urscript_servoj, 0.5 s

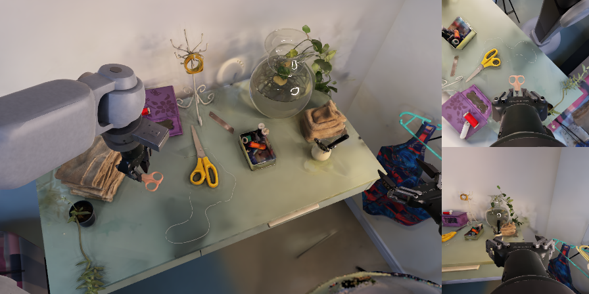R joints -105 58 71 133 42 -33 -23, 422 -341 129, 93 26 -26, 27 -96 0, 102. L joints 96 50 -51 -108 -41 8 65, 413 269 116, 3 2 -100, -90 43 -1, 26. Camera 38 94 846, 52 -2 -85, -3 -100 0
servoj([-1.8275, 1.0111, 1.2378, 2.3291, 0.7344, -0.5738, -0.3952]) # right
rq_move(0) # right
servoj([1.6765, 0.8805, -0.8976, -1.8853, -0.7089, 0.1476, 1.1284]) # left
rq_move(191) # left

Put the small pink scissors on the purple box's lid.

servoj([2.0021, 0.9965, -1.1546, -1.3692, -0.6478, 0.0657, 1.2694]) # left
rq_move(208) # left
